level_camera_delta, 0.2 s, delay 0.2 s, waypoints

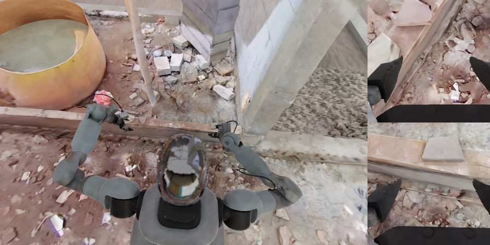R 257 1147 621, -6 79 61, 100 1 8, 92. L -344 1138 663, 43 87 23, 47 1 -88, 88. Camera 1540, 2 85 52, 100 -2 0

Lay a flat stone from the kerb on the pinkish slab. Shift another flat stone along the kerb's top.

R508494535492500498500 L480497531496514508499
